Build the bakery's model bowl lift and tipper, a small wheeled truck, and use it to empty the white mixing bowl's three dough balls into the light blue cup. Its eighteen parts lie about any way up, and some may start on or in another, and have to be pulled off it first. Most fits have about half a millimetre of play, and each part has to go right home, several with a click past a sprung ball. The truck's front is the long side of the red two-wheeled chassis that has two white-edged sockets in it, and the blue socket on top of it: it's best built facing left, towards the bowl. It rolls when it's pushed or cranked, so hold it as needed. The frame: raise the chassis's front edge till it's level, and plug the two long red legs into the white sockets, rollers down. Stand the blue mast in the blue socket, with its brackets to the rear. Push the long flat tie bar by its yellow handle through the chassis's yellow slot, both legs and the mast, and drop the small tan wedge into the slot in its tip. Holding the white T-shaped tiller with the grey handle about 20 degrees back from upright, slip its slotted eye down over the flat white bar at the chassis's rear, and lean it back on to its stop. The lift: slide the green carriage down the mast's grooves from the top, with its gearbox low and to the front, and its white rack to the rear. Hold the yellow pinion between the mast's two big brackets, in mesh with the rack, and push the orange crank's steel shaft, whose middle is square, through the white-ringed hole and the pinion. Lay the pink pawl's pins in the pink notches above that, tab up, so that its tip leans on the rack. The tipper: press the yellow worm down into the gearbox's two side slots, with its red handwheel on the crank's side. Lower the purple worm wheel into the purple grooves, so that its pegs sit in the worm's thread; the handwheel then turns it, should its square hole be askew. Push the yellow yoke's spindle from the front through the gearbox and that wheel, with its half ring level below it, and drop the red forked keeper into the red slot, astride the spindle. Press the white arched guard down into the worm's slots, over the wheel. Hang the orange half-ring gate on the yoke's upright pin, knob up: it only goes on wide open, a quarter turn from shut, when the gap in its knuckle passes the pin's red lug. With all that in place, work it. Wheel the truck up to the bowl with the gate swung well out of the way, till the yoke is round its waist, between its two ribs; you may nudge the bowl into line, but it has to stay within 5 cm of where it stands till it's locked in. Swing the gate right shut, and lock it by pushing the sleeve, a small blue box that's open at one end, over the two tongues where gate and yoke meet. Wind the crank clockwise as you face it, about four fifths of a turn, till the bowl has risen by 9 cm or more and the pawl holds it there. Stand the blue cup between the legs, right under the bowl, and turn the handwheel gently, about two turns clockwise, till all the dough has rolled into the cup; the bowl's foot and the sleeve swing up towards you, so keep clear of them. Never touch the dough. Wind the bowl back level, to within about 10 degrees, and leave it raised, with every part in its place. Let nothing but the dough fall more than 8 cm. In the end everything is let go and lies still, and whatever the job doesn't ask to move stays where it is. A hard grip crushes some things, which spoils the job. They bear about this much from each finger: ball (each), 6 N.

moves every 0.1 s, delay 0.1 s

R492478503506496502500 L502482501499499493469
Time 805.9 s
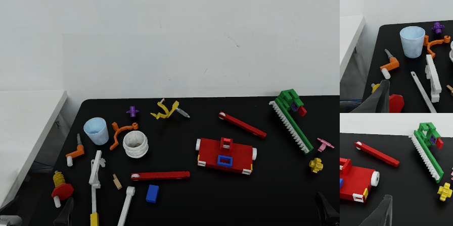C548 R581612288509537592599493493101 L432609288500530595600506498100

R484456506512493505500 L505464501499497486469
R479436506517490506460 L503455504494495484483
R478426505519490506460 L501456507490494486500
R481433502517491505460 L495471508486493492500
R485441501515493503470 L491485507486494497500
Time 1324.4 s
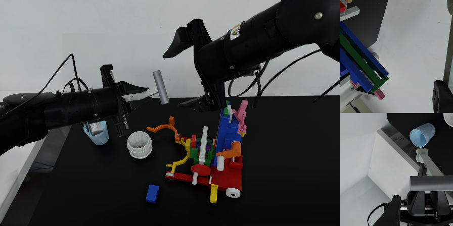C548 R498563326434565538524566429087 L482578337571536561474434570014

hold
R492507504
R487512508501500501500
R484516509
R484518508
R485517506
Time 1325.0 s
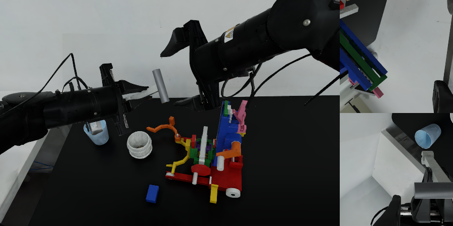C548 R496564328434563540522568430087 L482578337571536560473434570014

R487514505
R488513504
R489511504
R490510504
R492508503
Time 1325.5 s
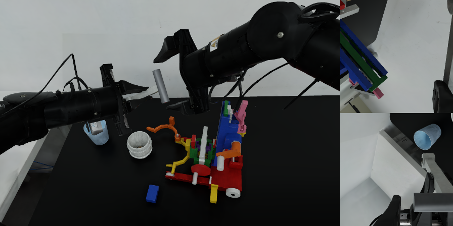C548 R492568330434564540523567430087 L482578337571536560473435571014

R491507502
R491507503
R492506502
R493504502
R494502501
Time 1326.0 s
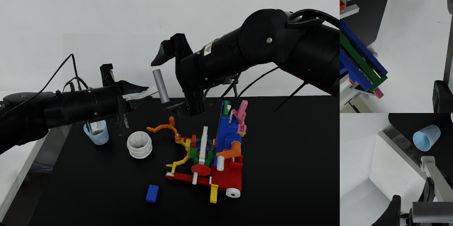C548 R491570331434564539523567429087 L482578337571536560473435571014

R495502500
R495502500
R495502500
R496501500
R498501500
hold
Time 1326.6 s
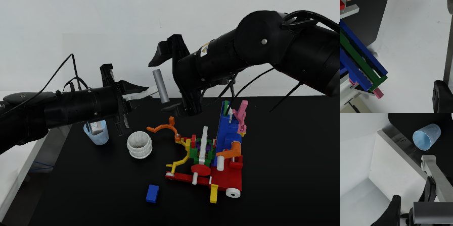C548 R490571331434564539523567430087 L482578337571536560473435571014

hold
hold
R500500500501500500460
R500500500501500500460
R500500500500500500460
R501501499500500500460
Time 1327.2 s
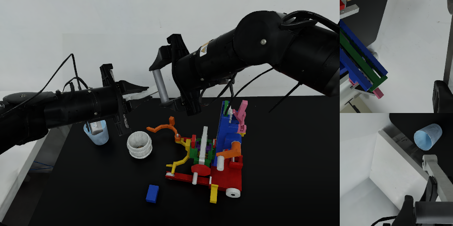C548 R490571332434564539523568430068 L482578337571536560473434571014

R500501499500500500460
R500501500500500500460
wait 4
L500499500500500500515
L501499500500500500515
L501499500500500500512
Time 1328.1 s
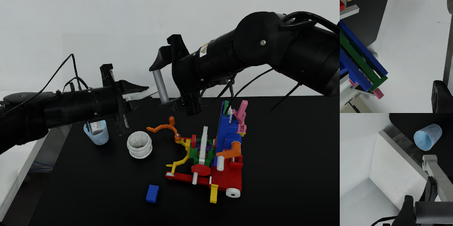C548 R490571332434564539523567430068 L482578337571536560473435571021

hold
R500498500 L494497495
L489496491
R500498500 L487494488
L491497489
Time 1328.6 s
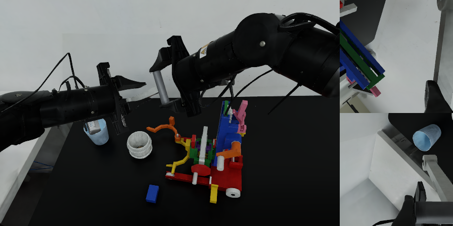C548 R490571332434564539523567430068 L480577336571535561472435571027

L492499490
L493501490
L493501490
L493501489
L493501489
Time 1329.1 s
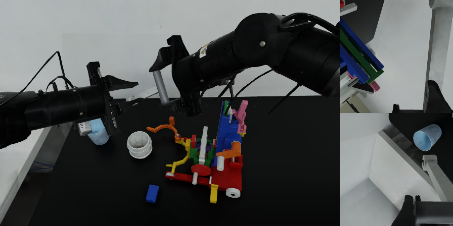C548 R490571332434564539523567430068 L477575334571535561472435570027

L493501489
L495501491
L497502493
L499503495
L500504495
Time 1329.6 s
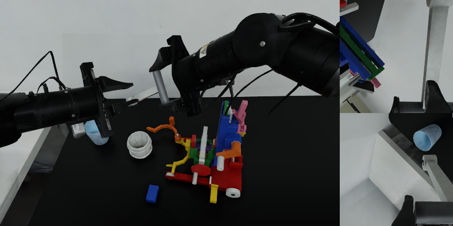C548 R490571332434564539523567430068 L475574332571535561472435570027

L500503495
L500503495
L500503496
L500502498
hold
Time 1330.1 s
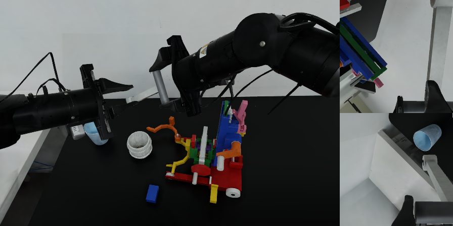C548 R490571332434564539523567430068 L475574331571536560473435571027

hold
hold
R515500504498503499490 L500501501502503504500
R529501509497506498490 L500502501504505508500
R540502513495508498490 L501503502506507511500
R531504510496507499490 L500501504505505508500
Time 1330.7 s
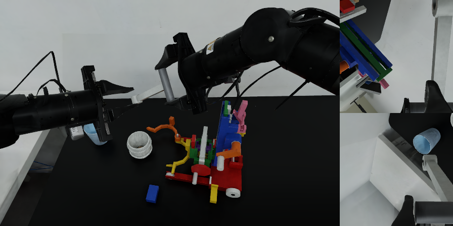C548 R494570333436565541522567429068 L475575330572538559478433570027

R531507508495507498490 L500503505505506509472
R535507506495507499490 L500505505505507510472
R542507507494508498490 L499506505506508512486
R531505505495506499490 L499504505504505509500
R530505503495506499490 L498504505504505509500
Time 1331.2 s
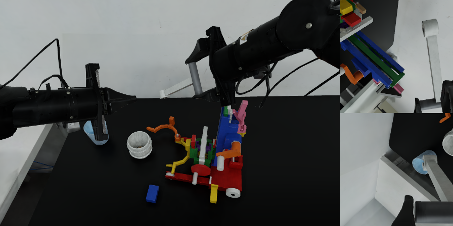C548 R509571337442568544516563424068 L475576330572543555493426567000

R534506502494507499490 L497505506505506510500
R542506503493509499490 L497505506506507511500
R530505502495507499490 L498504505505505508500
R530506499495506499490 L497504506505505509500
R534507498494507498490 L496505506505506510500
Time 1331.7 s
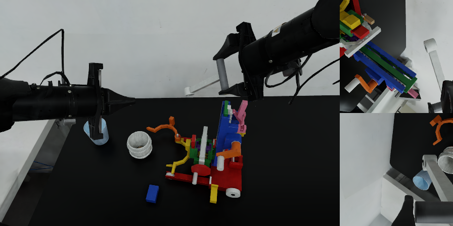C548 R523571339447571546509559420068 L475577331570548552507422562000

R543507498493509498490 L495505506506508512500
R531506498495507499490 L496504506504506509500
R531507496494507498490 L495504506504506509500
R535508494494507497490 L494505506505506510500
R543508492493509497490 L493506507506507512500
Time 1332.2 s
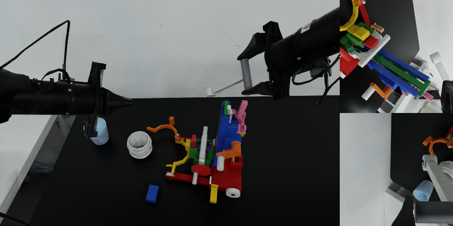C548 R536571339454575547503554416068 L474578331568554549522421557000

R532507494494507498490 L495504506504505509500
R531509493493507497490 L494504507504505510500
R535511491492508496490 L493505507504506511500
R543512488491510496490 L491506508505507512500
R531511491493508497490 L494505507504505509500
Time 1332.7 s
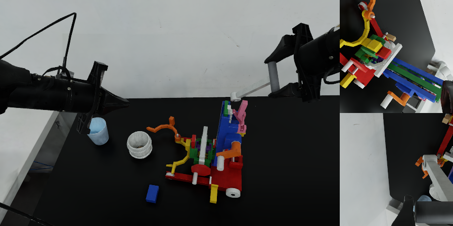C548 R551572336461580546496549413068 L472580332564561547537422550000

R530515489491508497490 L492506507504506510500
R532520488489509497490 L490506508505506512500
R535522486487510497490 L489506508505507512500
R525532489484510498490 L487508509505508514500
R514542492482509500490 L485509510504508515500
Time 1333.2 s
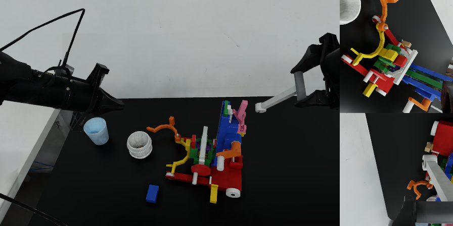C548 R564577332470586541488540409068 L469582332559567545552426542000

R507542495483507501490 L487508510504507514500
R498546496483505503490 L486509510503507513500
R490546496483504504490 L485509511503507513500
R484547496483503505490 L485509511503507514500
R478546496483503506490 L483510512503507514500
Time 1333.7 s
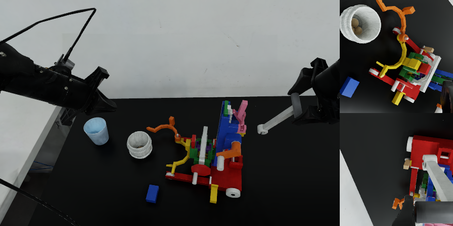C548 R565592331471592526482521404068 L464585334551576542569436533000

R473545496485503507490 L482511512503507514500
R472543496486503507490 L483512512502507514500
R479532497489503505490 L487509510502505510500
R486525498493503503490 L484511511501506511500
R492519499496502502490 L482512512501507513500
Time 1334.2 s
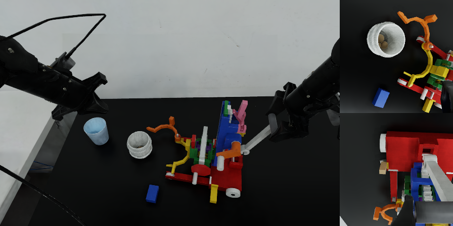C548 R557606330465593511481504402068 L458589336541582539581448526000

R494518499497502501490 L481513513500507513500
R494517499497502501490 L483512512500506512500
R494515499497502501490 L486510511500505509500
R495514498497502501490 L489509510500504508500
R496513498497502501490 L491508509500503506500
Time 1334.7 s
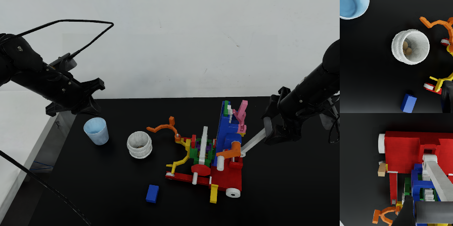C548 R555609330465593511480504402068 L452594339531588536590461519000

R496513498496502501490 L492507509500503506500
R496512498496502502490 L492506509500503505500
R496512497496502502490 L492506509501503505500
R496512498497502501490 L493506508501503505500
R497511498497502501490 L495504507501502503500
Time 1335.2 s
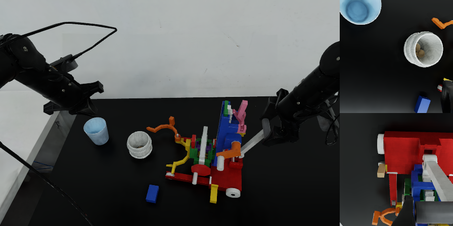C548 R555610330465593511480504402068 L449597340526590534593467516000

R497510497497502501490 L497502507
R497509497497501501490 L499501507
R497509497497502501490 L499501507
R497508497497501501490 L499501507
R498507498497501501490 L499501506
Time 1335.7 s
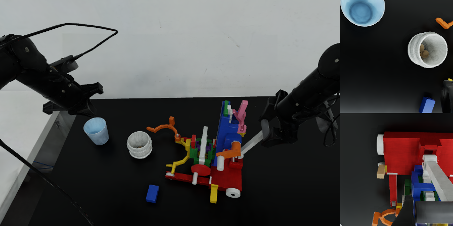C548 R554612330465593511479503402068 L448597340525591533594469515000

R499505498 L499500504
R499502499 L500499503
L500499503
L500499502
hold
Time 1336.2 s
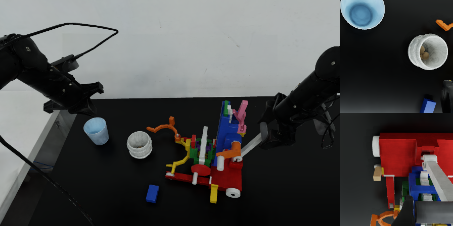C548 R554613330464593509479501402068 L448598341525591534594469515000

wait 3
R500502501
R499504501
R498505501
R498506501
R498506501
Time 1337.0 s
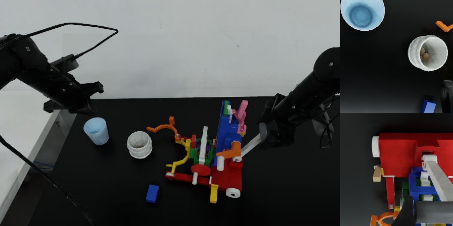C548 R553614330464593509479501402068 L448598341525591534594469515000

R498506500
R498508500
R498509500
R498507499
R498507499
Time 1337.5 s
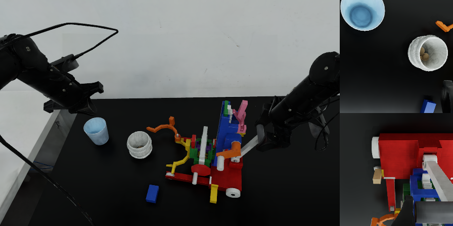C548 R553617330464593509478501402068 L448598341525591534594469515000

R497508499
R498507499
R498506499
R498505499
R498506498
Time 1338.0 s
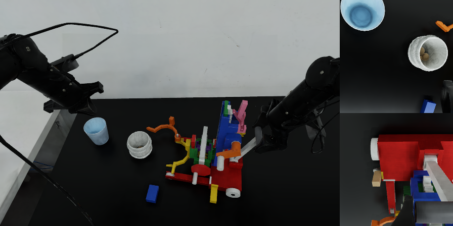C548 R552619331464593509478501403068 L448598341525591534594469515000

R498507497
R498508497499499500490
R498508496
R499506497
R499506496
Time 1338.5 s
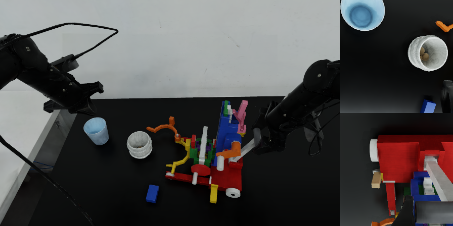C548 R551620331464593510477501403067 L448598341525591534594469515000

R499506496
R499506496
R499504497
R500503498
R500502498
R500503498
R500503498
R500502499
R500503498
R500502499
R500502499
R500502499
R500502499
R500502499
R500502499
R504503499501500505490
R509505498502500510490
R512506497503500513490
R514505496503501515490
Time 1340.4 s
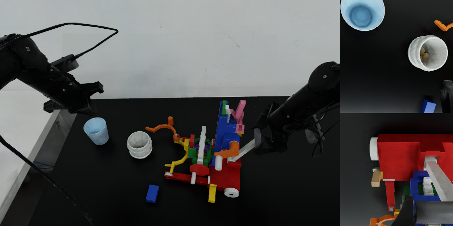C548 R552621331458590511479501402067 L448598341525591534594469515000

R515506495503501514490
R515507496503501514490
R514507496503500514490
R514507496503500514490
R510505497502500510490
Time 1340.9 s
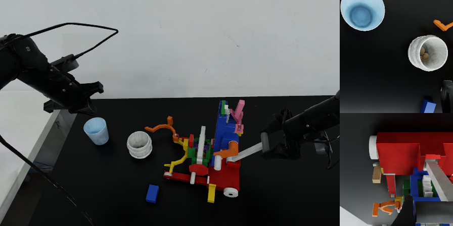C548 R557624329440579515478501402067 L448598341525591534594469515000

R509505497502500509490
R509505497502500508490
R509505497502500509490
R506503498501501506490
R506503498501501506490
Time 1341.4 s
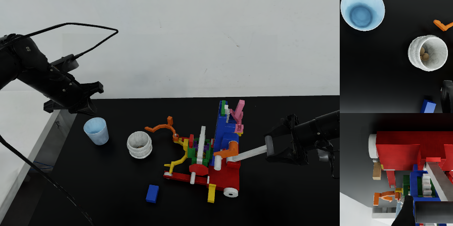C548 R560626329430570516478501402067 L448598341525591534594469515000

R507503498501501506490
R507504497502500507490
R507503497502500507490
R505501498501500504490
R503500498
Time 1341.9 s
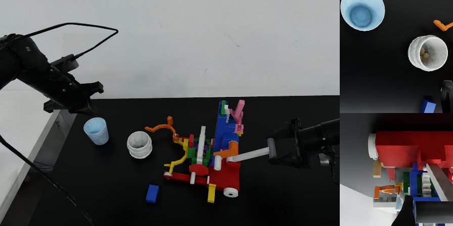C548 R562628328424563518478501402067 L448598341525591534594469515000

R502498498
R502498498
R502498498
R502498499
R502498499
R502498499
R501498499
R501498499
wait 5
R493500488499500502490
R487501475497500503490
R488501477497499503490
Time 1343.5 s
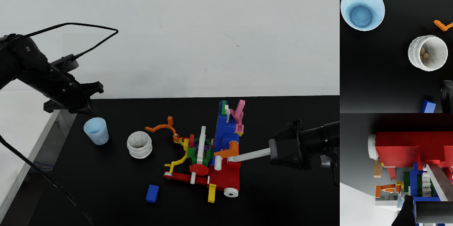C548 R563628327424562520476501403067 L448598341525591534594469515000

R489500482497497503490
R482499495499498502490
R475498506500499501490
R476499505
R473499505
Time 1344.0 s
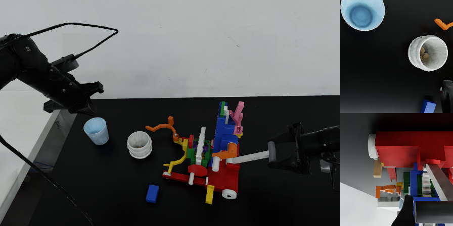C548 R560628326426563522473502404067 L448598341525591534594469515000

R473499505
R474499505
R479499504
R481499503
R483499503
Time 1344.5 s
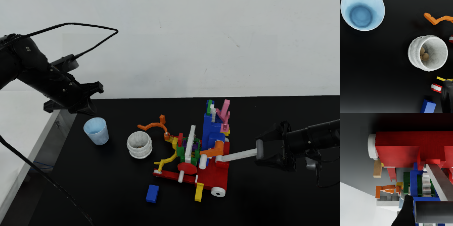C548 R554628328425563522473501404067 L448598341525591534594469515000

R482499503
R482499503
R482499503
R483499503
R484499503
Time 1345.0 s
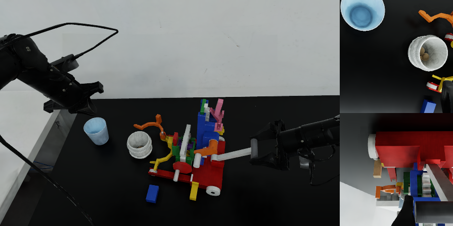C548 R550628329426563522473502404067 L448598341525591534594469515000

R486500502
R489500501
R490500501
R491500501
R491500501
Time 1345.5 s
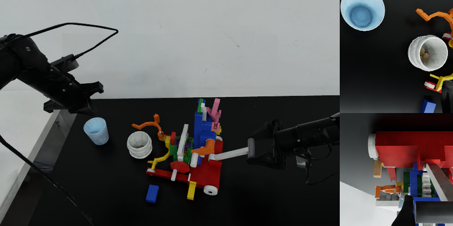C548 R548628329426563522474502404068 L448598341525591534594469515000

R491500501
R492500500
R495499500
R497499499
R498499499
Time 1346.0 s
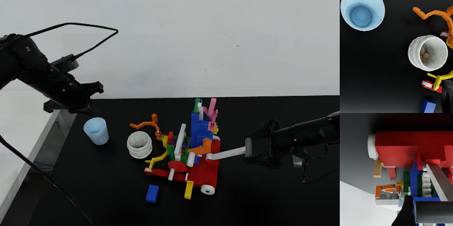C548 R547628330425563521474501404068 L448598341525591534594469515000

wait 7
R490499502
R481499505
R481499504
R480499505
R481500504
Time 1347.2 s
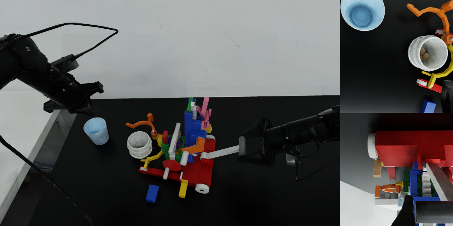C548 R542628331425562521474501403068 L448598341525591534594469515000

R482499504
R487499503
R489500502
R490500502
R490499502
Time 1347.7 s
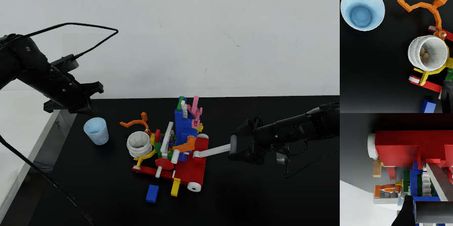C548 R537628332425562521474501403068 L448598341525591534594469515000

R490499502
R490500502
R489500502
R491500502
R494499501
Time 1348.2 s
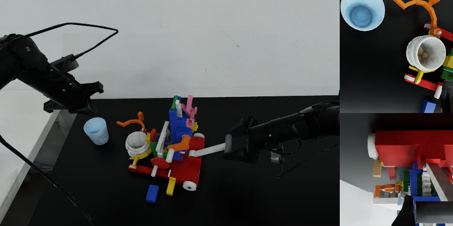C548 R533628333425562521474501403068 L448598341525591534594469515000

R497499501
hold
hold
R496499501
R493499502
R491499503
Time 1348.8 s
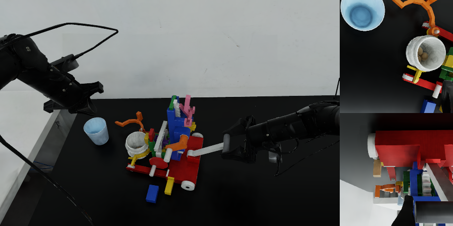C548 R532628334425562521474500403068 L448598341525591534594469515000

R492499502
R495500501
R498500501
hold
hold
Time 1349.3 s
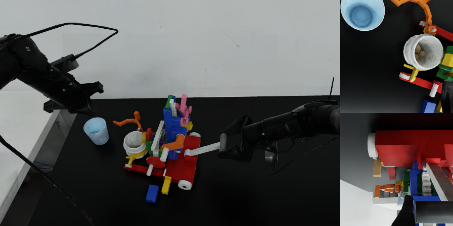C548 R530628334425563520474500403068 L448598341525591534594469515000

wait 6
R503500500
R506500500
R509500499
R511500499
R514500499500501499490
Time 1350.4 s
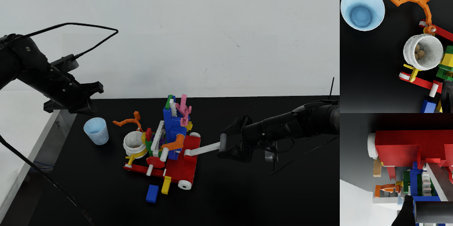C548 R530628334424562520474500403067 L448598341525591534594469515000

R513500499
R511500498
R510500498
R509500499
R509500499
